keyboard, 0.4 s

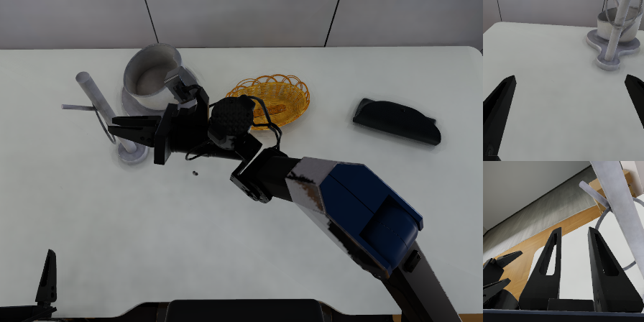R -187 471 267, -99 -12 10, 2 52 85, 24. L -337 544 76, -4 1 100, 100 -5 4, 97. Camera 670, 0 91 40, 100 0 0

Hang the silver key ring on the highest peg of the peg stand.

R> d6 r9 s1 z2
